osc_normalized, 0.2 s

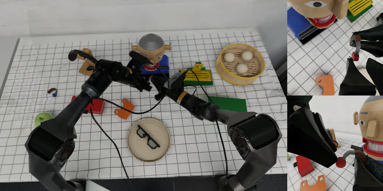R 413 -38 168, 69 71 -13, 69 -70 -18, 12. L 383 6 196, 27 -45 -85, -68 -72 16, 27. Camera 4 3 857, 44 1 -90, -3 -100 -3

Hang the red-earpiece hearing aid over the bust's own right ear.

[0.000, 0.000, 0.000, 0.000, 0.000, 0.000, 0.86, 0.012, -0.020, -0.030, 0.000, 0.000, 0.000, 0.44]
